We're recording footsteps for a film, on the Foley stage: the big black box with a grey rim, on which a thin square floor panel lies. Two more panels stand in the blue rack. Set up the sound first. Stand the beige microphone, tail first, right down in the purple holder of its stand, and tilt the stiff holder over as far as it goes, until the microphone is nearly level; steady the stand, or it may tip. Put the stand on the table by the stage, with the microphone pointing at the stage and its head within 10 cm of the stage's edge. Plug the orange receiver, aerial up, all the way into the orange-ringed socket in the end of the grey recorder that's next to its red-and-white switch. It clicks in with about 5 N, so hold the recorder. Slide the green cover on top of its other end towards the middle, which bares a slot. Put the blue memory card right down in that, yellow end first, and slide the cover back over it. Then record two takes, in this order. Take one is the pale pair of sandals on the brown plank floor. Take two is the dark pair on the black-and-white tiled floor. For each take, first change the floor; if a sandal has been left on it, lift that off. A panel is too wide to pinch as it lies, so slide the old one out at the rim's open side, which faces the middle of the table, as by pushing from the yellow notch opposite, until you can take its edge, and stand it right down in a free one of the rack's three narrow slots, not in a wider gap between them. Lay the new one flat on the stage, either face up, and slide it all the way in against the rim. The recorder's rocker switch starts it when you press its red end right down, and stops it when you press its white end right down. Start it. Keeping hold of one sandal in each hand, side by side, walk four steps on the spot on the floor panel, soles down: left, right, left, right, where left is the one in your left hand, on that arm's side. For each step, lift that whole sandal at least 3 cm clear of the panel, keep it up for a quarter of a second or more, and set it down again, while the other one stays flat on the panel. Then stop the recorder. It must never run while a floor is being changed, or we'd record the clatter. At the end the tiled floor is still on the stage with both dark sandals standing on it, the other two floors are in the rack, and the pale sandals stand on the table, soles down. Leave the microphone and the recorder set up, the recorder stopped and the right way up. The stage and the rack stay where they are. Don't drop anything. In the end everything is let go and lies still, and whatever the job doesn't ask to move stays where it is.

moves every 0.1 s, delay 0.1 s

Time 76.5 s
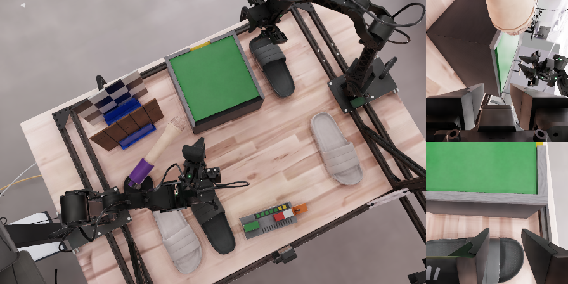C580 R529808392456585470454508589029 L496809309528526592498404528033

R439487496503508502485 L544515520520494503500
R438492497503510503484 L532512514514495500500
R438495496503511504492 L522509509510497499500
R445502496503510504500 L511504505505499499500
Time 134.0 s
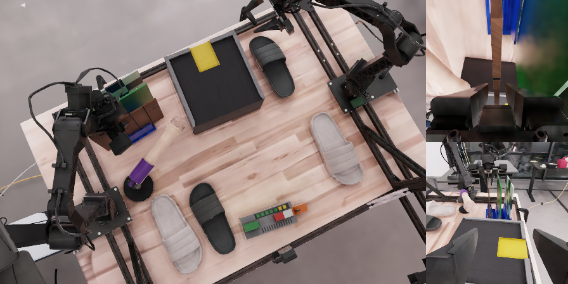C580 R525767384417528452450498586059 L437798322547583530448500585023

L498488498
L495475497
L489465506
L483462514
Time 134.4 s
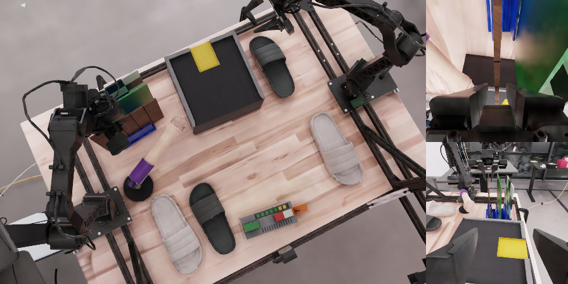C580 R525767384417528452450498586059 L435791321547583530447500585024

L475477530
L472492543
L473502544
L478502537500499501500
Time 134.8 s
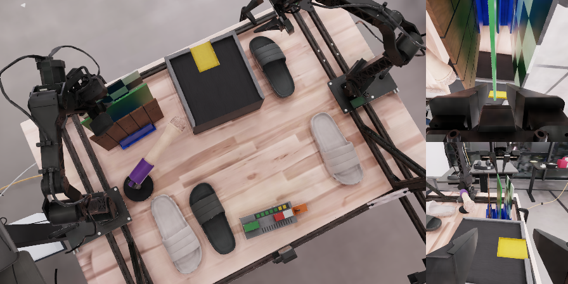C580 R525767384417528452450498586059 L426784334547583530448500585024

L489511522
L497519512
L502524506
L503525504
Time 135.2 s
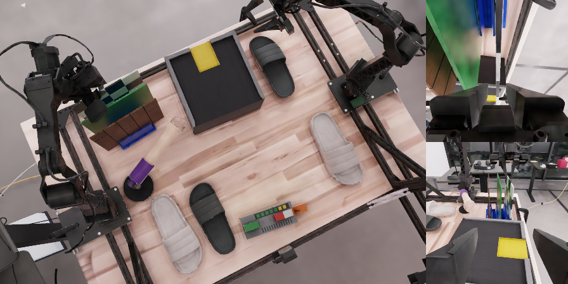C580 R525767384417528452450498586059 L422789343547583530447500585024

L504523503
L503520502
L501511502500500500476
L500504501500500500476
